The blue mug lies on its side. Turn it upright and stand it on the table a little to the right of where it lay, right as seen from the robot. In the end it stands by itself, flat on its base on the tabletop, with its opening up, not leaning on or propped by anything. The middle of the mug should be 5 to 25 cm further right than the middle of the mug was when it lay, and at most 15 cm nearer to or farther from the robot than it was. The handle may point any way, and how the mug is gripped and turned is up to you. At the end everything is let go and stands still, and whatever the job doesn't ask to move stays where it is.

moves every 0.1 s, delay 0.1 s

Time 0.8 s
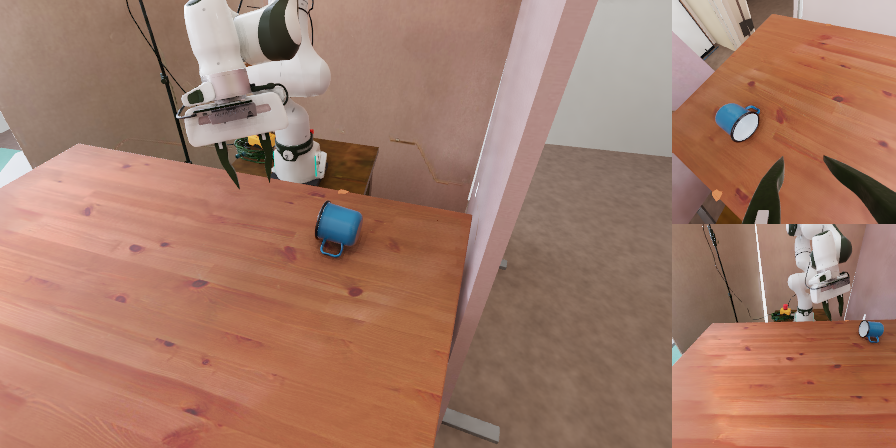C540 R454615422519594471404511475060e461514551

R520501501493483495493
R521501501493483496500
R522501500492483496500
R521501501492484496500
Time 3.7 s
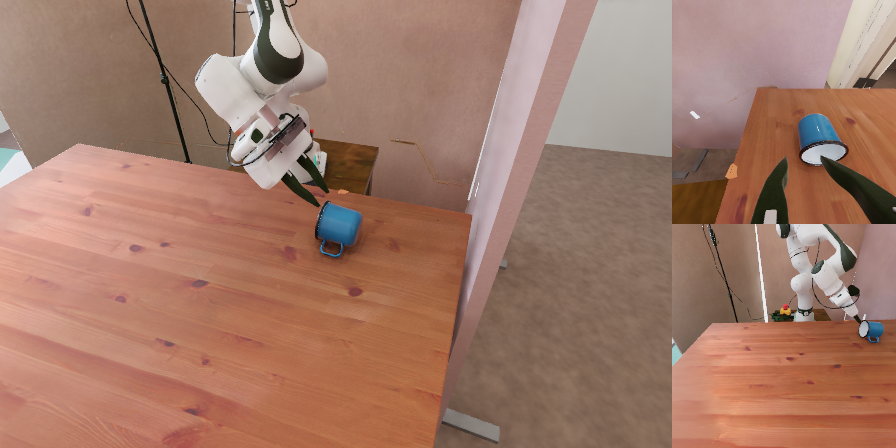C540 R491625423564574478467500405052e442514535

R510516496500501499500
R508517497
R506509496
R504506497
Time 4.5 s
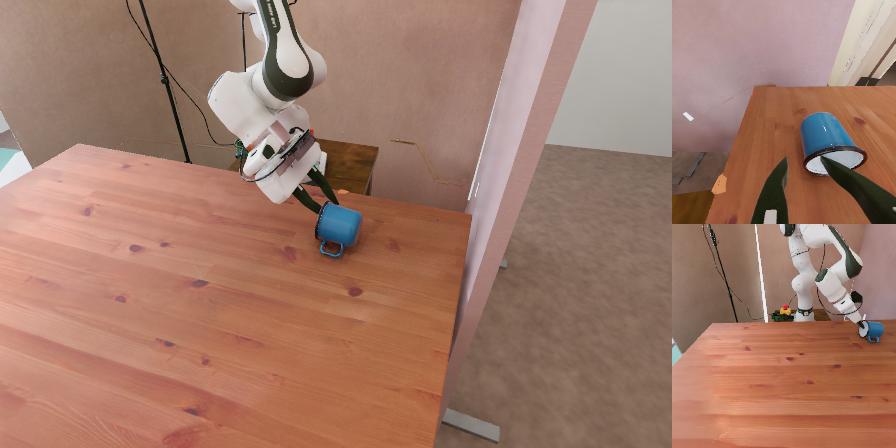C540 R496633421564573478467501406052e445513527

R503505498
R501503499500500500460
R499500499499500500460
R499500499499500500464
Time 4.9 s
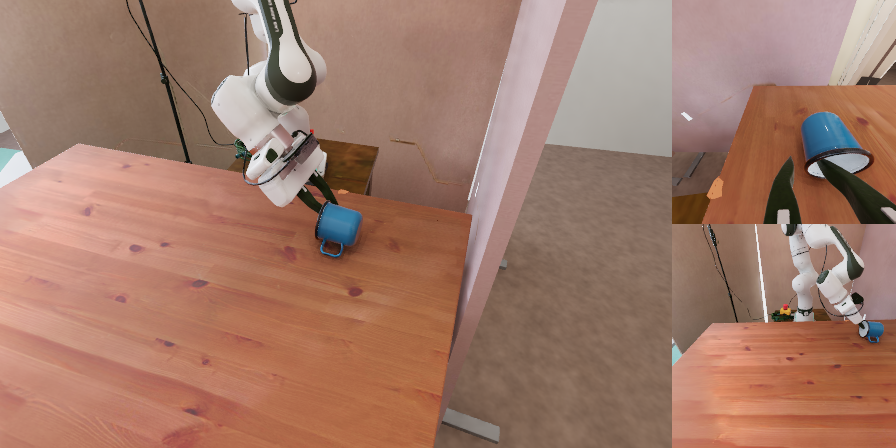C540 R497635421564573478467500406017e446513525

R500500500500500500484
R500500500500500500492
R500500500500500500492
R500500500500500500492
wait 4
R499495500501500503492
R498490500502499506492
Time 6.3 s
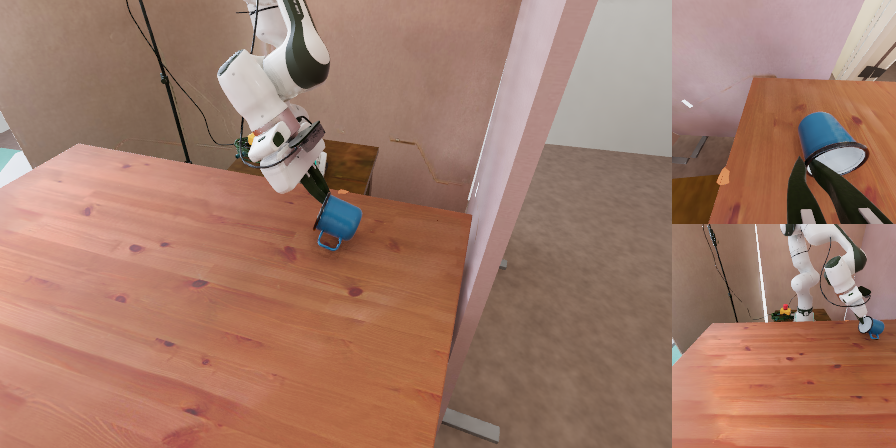C540 R494628421550585482470498405008e447513532

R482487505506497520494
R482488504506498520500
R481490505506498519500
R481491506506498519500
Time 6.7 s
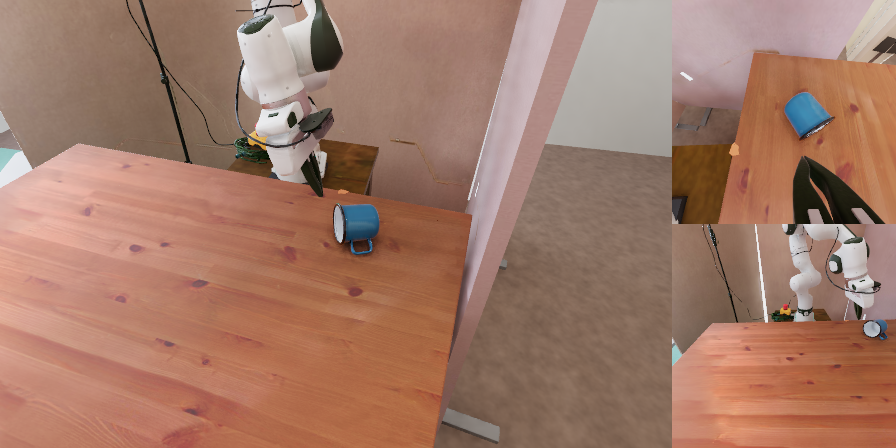C540 R487622423522597492475497403000e451512536

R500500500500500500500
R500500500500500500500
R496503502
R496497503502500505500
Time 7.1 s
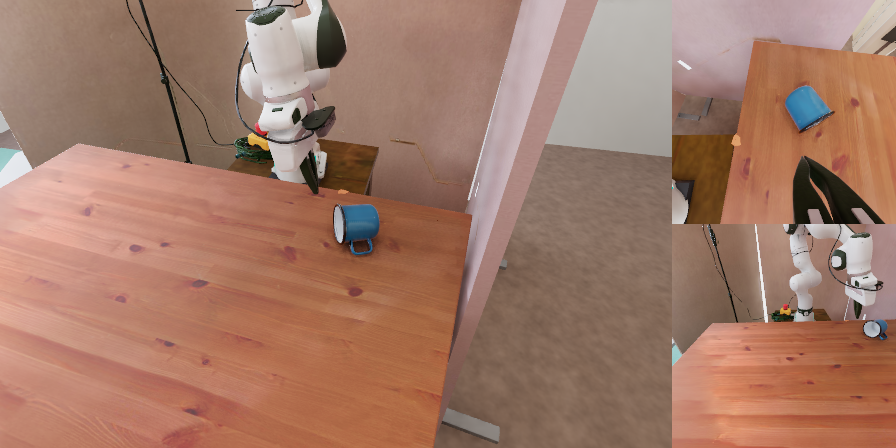C540 R485621423517598493476497403000e452512537

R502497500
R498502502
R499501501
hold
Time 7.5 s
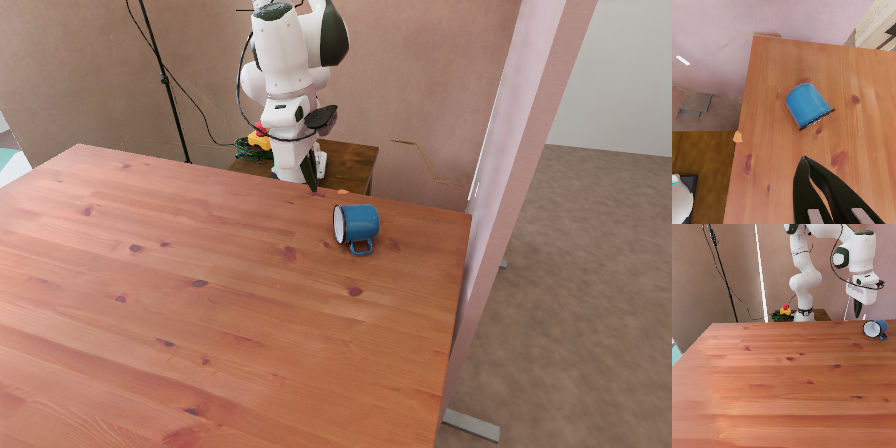C540 R485620423515599494476497403000e452512536

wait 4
R501499499500495493514
R502497498500491486510
R501495495501489482516
R503494494501489484509
R507495493501489484515
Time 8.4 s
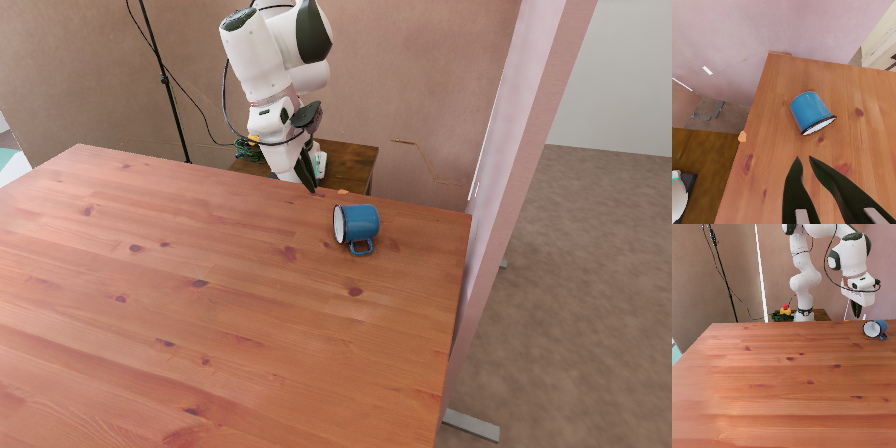C540 R486619422537593498491502400020e450512533

R505496493501489484511
R503497493501489483515
R504497491501490484511
R504499494501494491505
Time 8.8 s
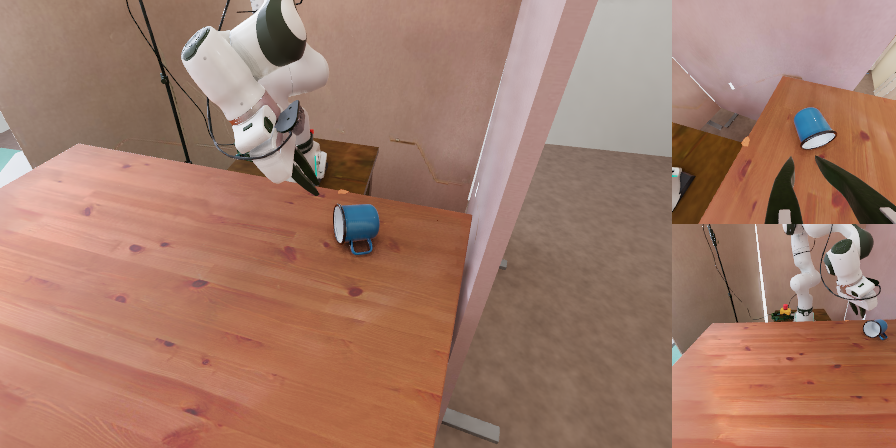C540 R488617420557582506507503400040e449512525

R503500495501494492511
R505499496500492488510
R501500495501494489505
R499504493501494490500
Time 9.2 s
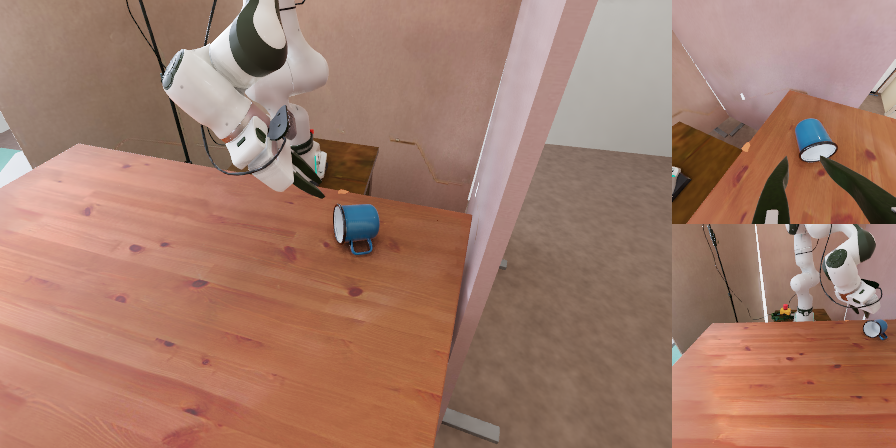C540 R489617418566574512515502401050e451513517

R505501495501491488500
R501501495501493490500
R498503496501497497500
R502498500
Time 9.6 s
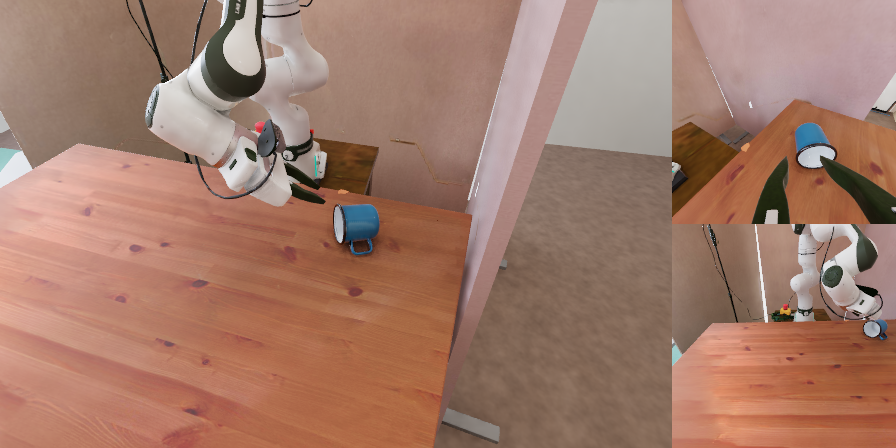C540 R489618416574564520525501403050e456515506

R501497502
R498502501
R499503501
hold
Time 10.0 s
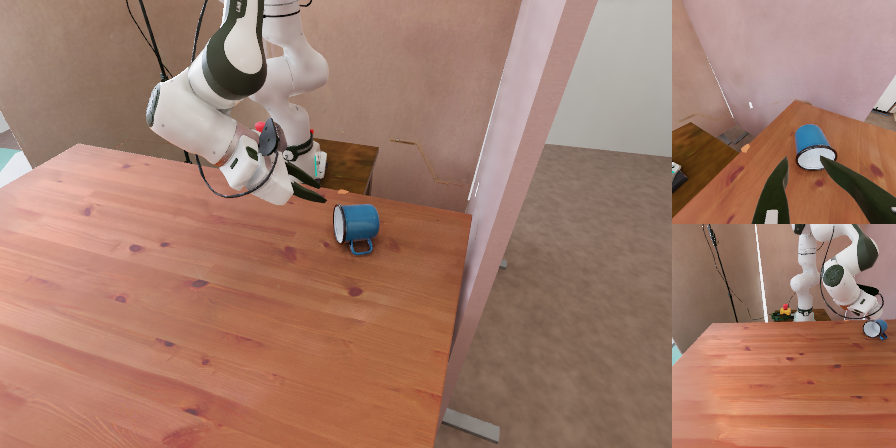C540 R490618416574564520525501403050e456515506

hold
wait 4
R504514502
R508526503
R508524502
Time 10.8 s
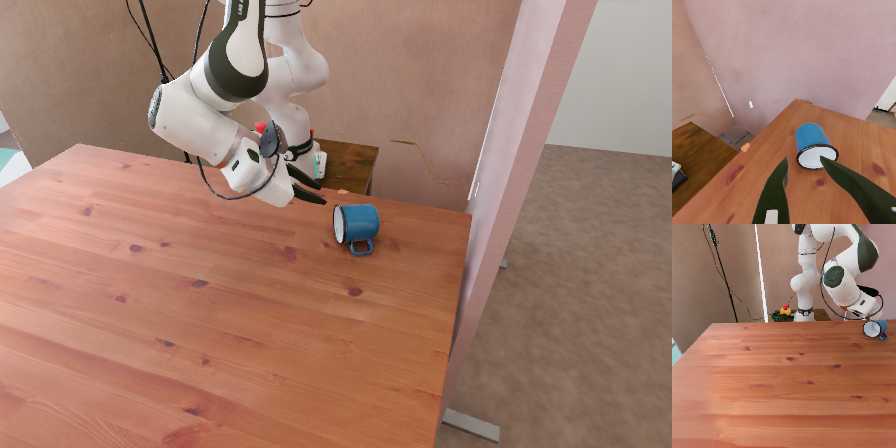C540 R491622417573565520525501403050e456515505

R509517501
R509510501498500499500
R510514503
R510515503
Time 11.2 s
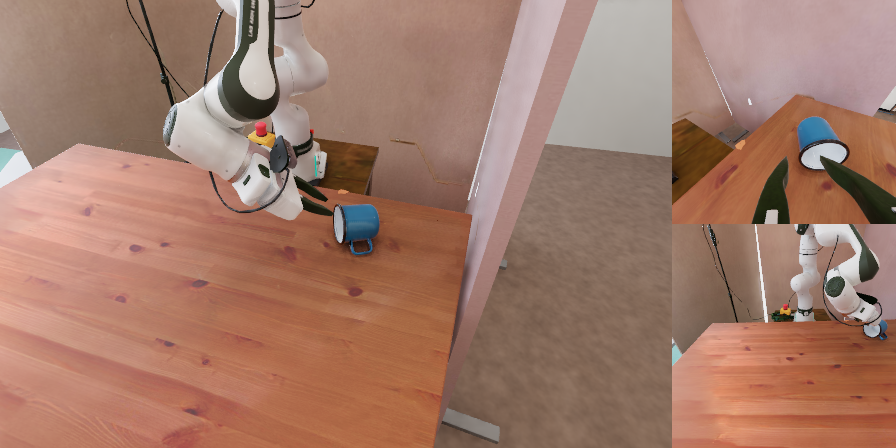C540 R494628418573565520526500403050e458516502

R508510501
R507506501
R506506501
R506506501
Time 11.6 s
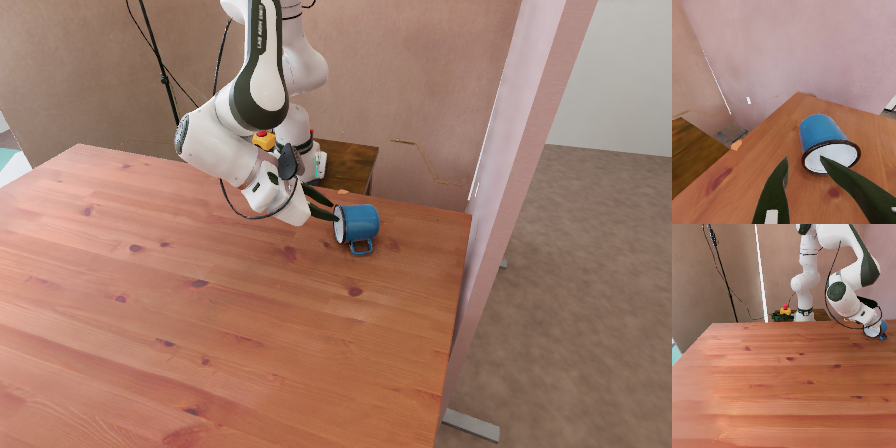C540 R497632419573565519526500403050e460517501

R506506501
R506506501
R504504500
R502502500500500500460
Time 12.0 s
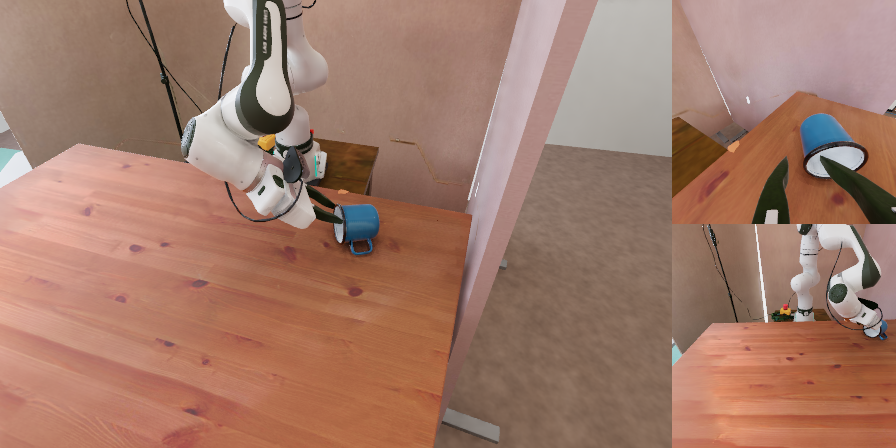C540 R499634419573565519526500403050e460517500

R501500500500500500460
R501500500500500500465
R501500500500500500485
R501500500500500500492
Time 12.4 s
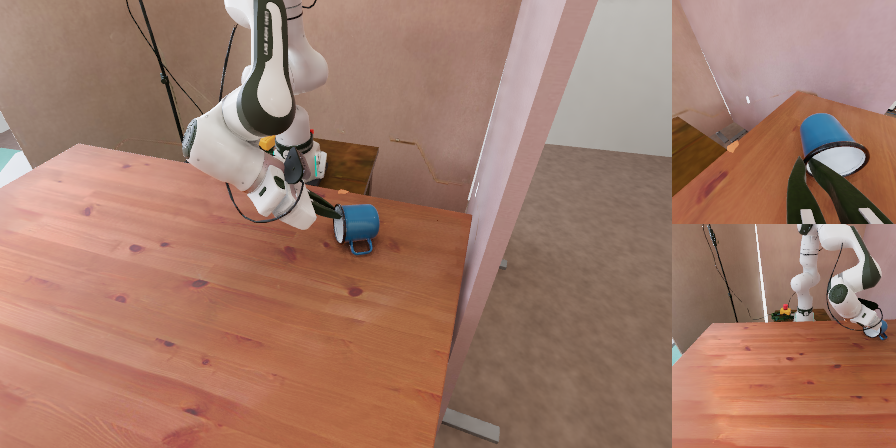C540 R499634419573565520526500403009e461517500

R501500500500500500492
R500500500500500500492
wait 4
R499494500499500502492
R498489500498500505492
R493480502497500512492
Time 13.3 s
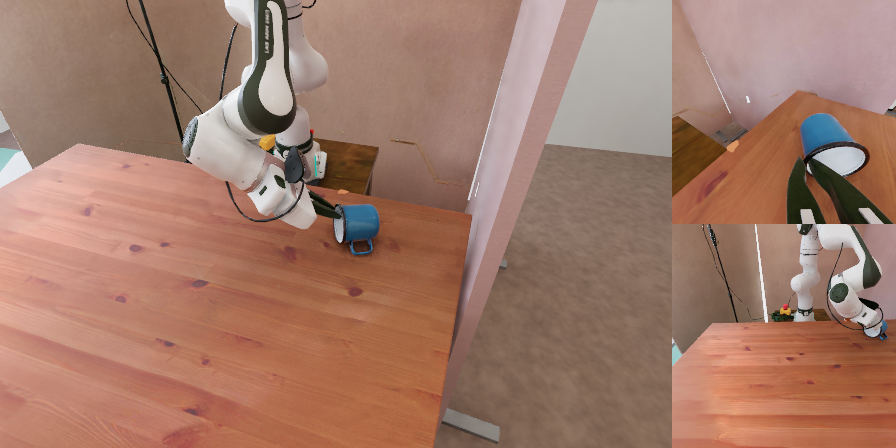C540 R499633419572567519526500403009e460516502

R490476504496500517492
R486477504494500520492
R484482505495500519492
R481489505496500519492
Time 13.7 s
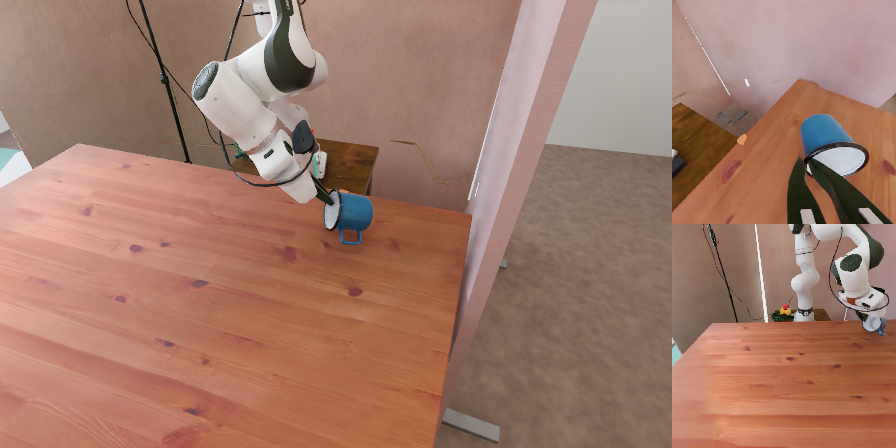C540 R494625420554583514526499403009e453513516

R480489504495500519492
R480489504495500519492
R481490506495500519492
R480493505495500519492
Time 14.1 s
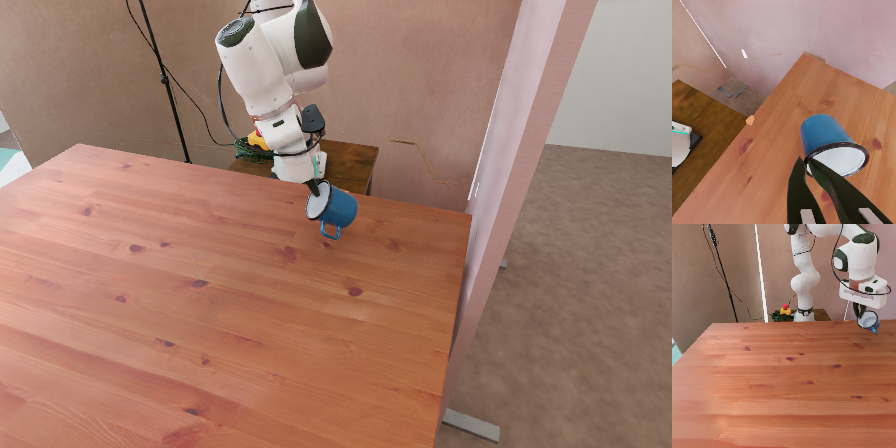C540 R486620421529595507526500403009e450512526

R480494504495500519492
R480495506495500519492
R480496505495500519492
R481497506495500519492
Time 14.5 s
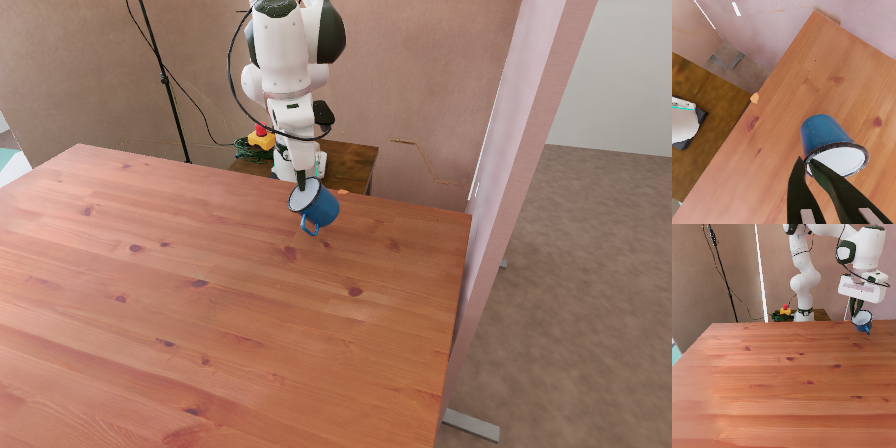C540 R477618423498600499526499403009e451512533

R481498505495500519492
R481499505495500520492
R482500505495500520492
R489500503497501511492
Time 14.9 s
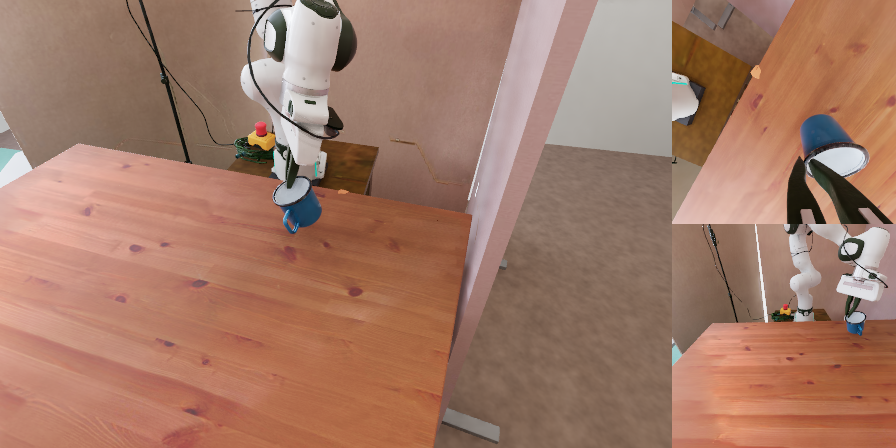C540 R470618425474596493526500404009e452512536

R490500502497501509492
R488500501497500511492
R489502504497500513492
R496502502498500506492
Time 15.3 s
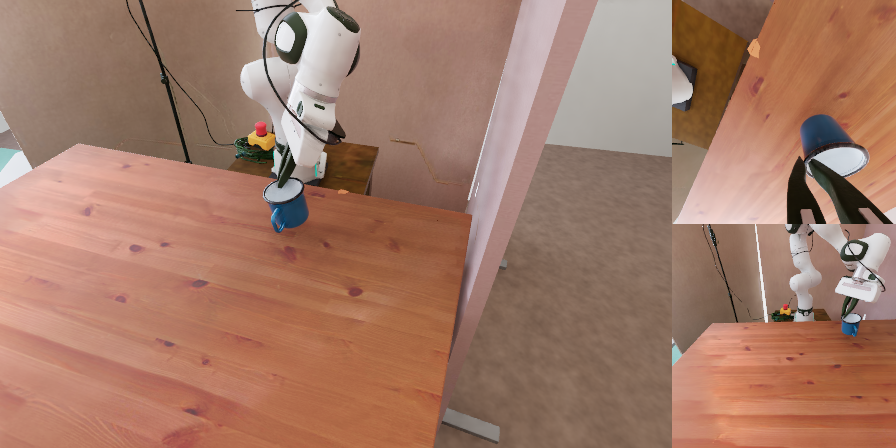C540 R466619426458590488526500403009e455512537

R494501499499500505492
R494502499498500507492
R495505502498500509492
R495505502498500508492
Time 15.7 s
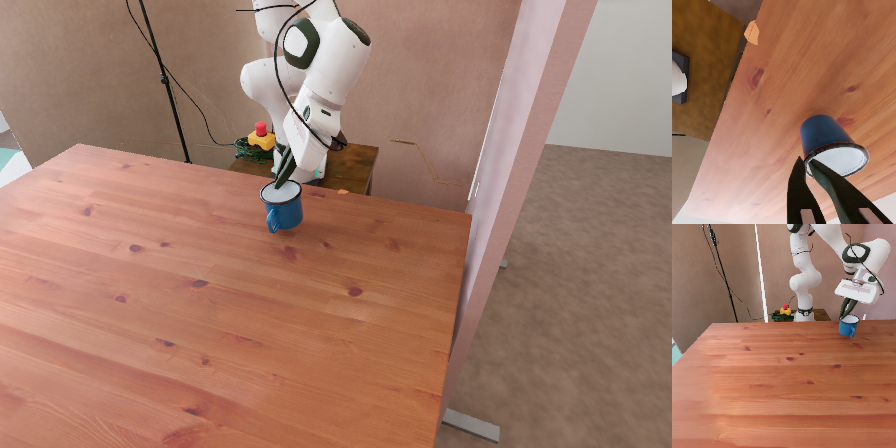C540 R464620426450585486526500403009e456512536

R493503501498500507492
R496501499499500505492
hold
R499498499
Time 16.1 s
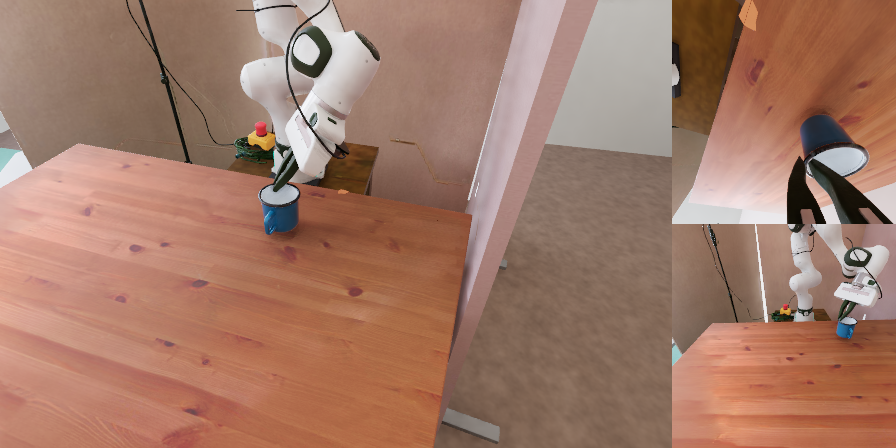C540 R462622427443581484526500403009e458512535

R499497499
hold
hold
hold
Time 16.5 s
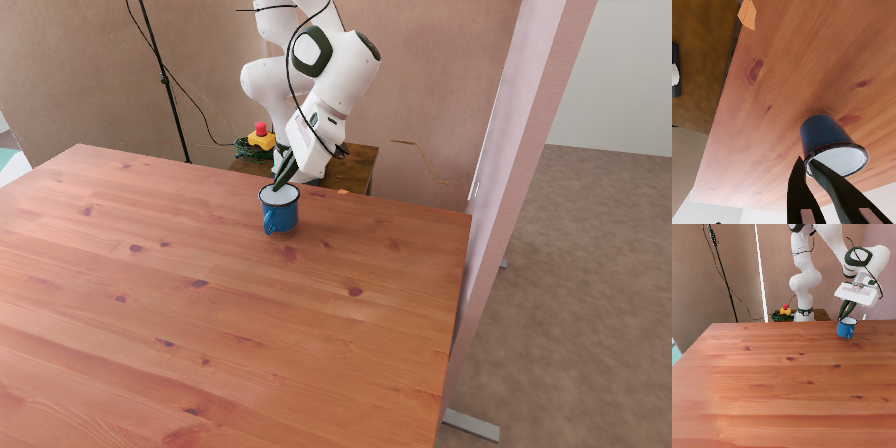C540 R462621427443581485526500403009e458512534

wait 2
R500503500
R500506500
R500509500
R500507499
R499506499
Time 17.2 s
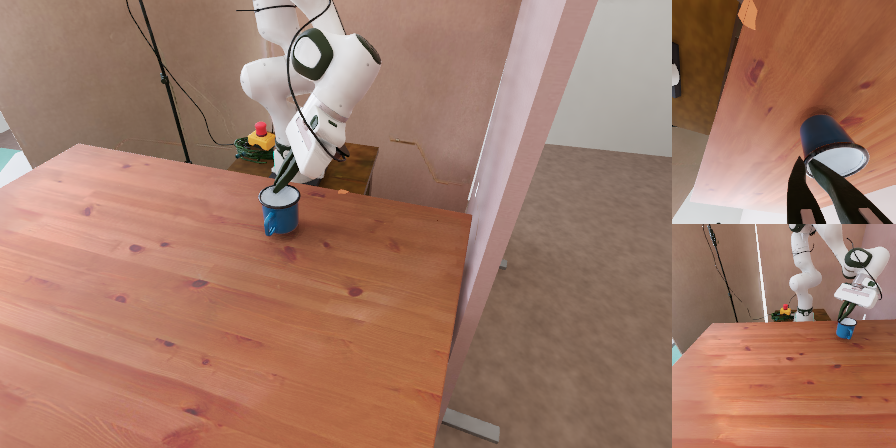C540 R462623427443581485526500403009e458511533

R499507499
R500507499
R500505498
R500501498
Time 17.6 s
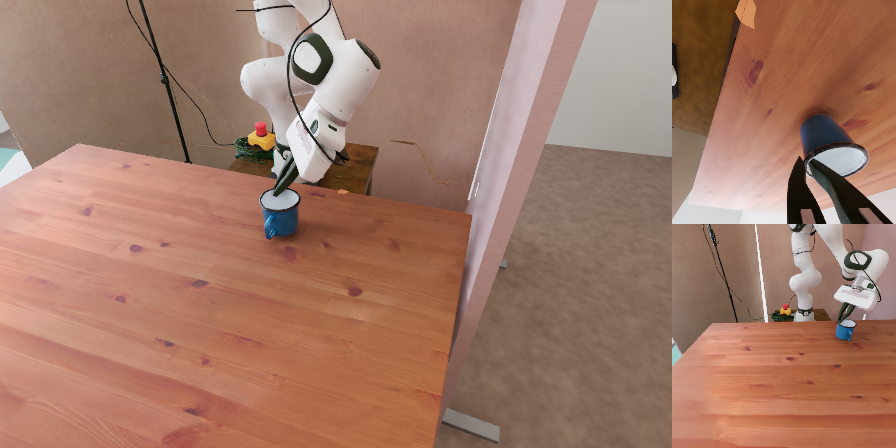C540 R462625427443581485526500403009e458511532

hold
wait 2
R500501499500500499530
R500501499500500499530
R500501500500500500522
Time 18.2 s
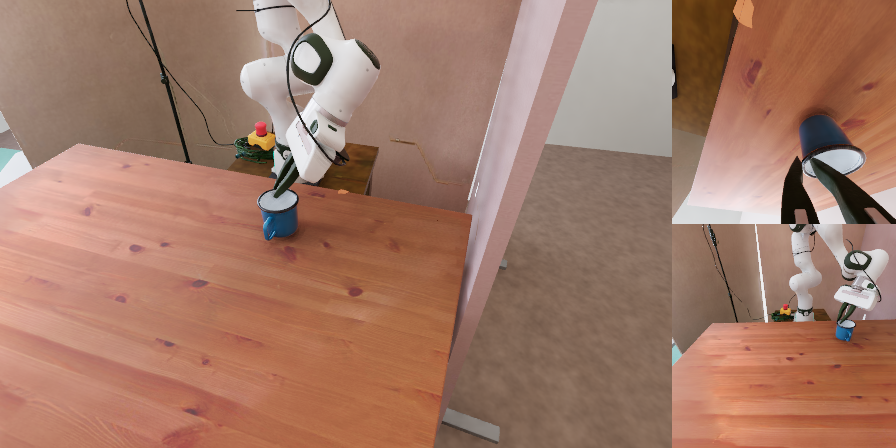C540 R462625427443581485526500403034e458511532

hold
hold
hold
hold
R502489501500500500517
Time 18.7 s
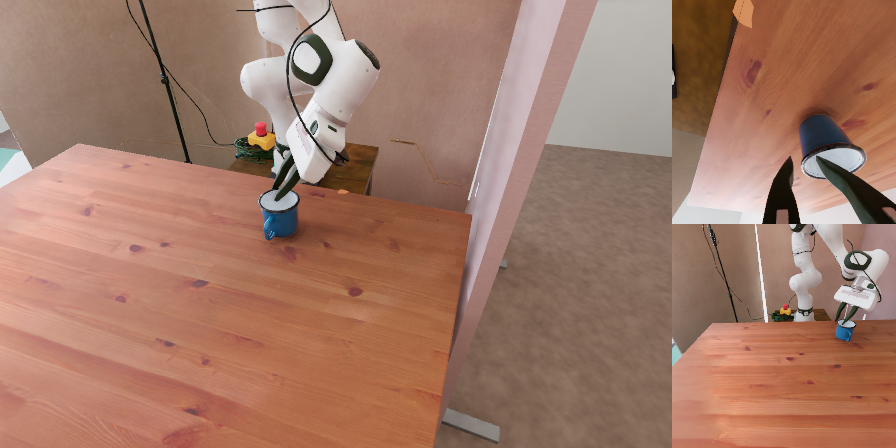C540 R462625427443581485526500403038e458511533

R504479502500500500517
R508465503500500500525
R510460504500500500517
R510461504501500500521
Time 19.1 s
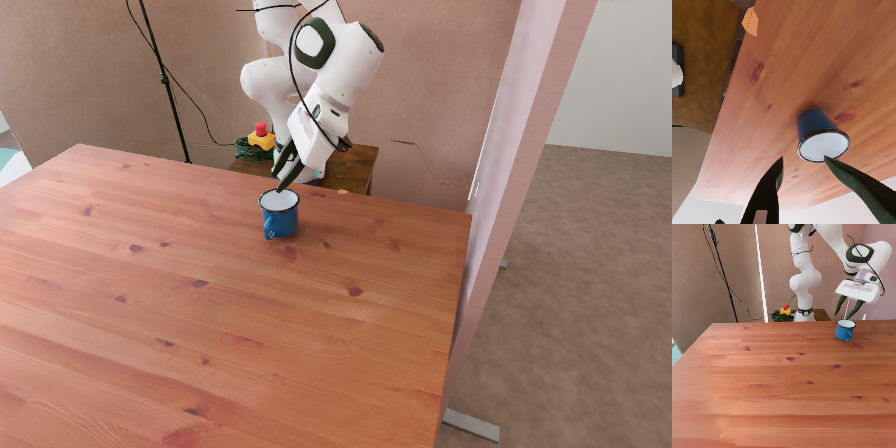C540 R465613427443580484526499403071e457512537

R509464504501500500513
R505481503501500499506
R503495502
R500503501
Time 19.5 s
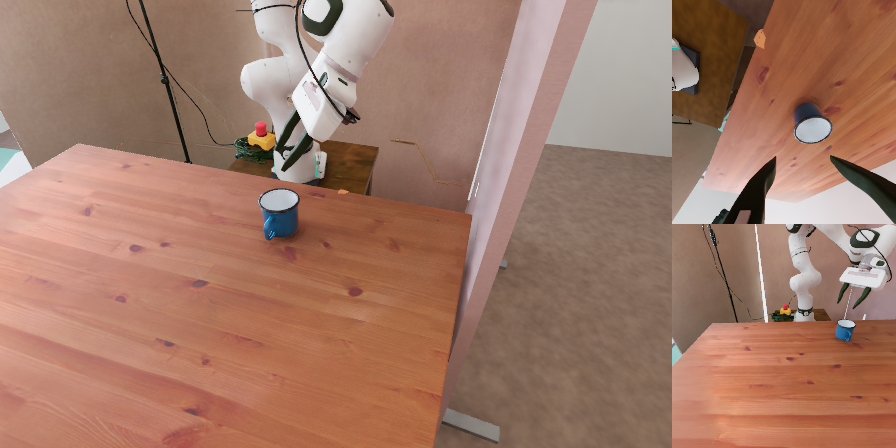C540 R467604428443581485526500403083e456512541

hold
hold
hold
hold
